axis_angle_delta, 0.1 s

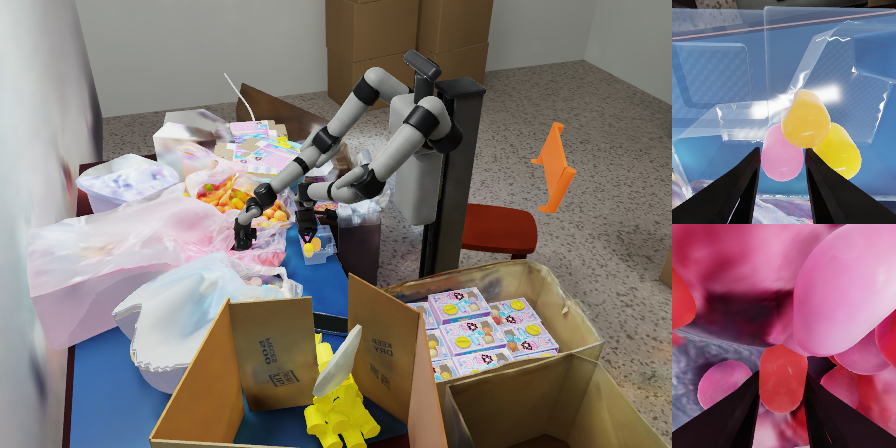R 582 -142 22, 22 1 -98, 95 -23 21, 32. L 343 -107 46, 0 0 -100, 15 99 0, 36. Camera 856 1552 1296, -29 -77 -56, -94 35 0

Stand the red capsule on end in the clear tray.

right position: -0.1 0.0 0.4; gripper: 2.6
left position: 0.0 0.0 0.0; rotation: -0.83 -0.55 0.07 0.1; gripper: 3.5
